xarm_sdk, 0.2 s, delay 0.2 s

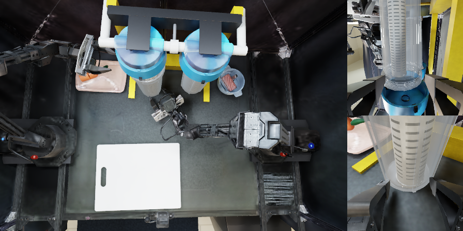R 211 31 26, 77 55 -32, 58 -81 1, 61. L 291 196 182, -22 -98 0, 98 -22 1, 60. Camera -7 0 856, 14 -5 -99, -1 -100 5
right.set_servo_cartesian([210.5, 31.2, 26.4, 178.2, -71.1, 37.5])
right.set_gripper_position(850)
left.set_servo_cartesian([291.3, 196.5, 181.6, 78.6, 89.2, -24.1])
left.set_gripper_position(829)

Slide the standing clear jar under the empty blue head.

right.set_servo_cartesian([221.1, 37.6, 29.8, 180.2, -71.3, 35.1])
left.set_gripper_position(850)
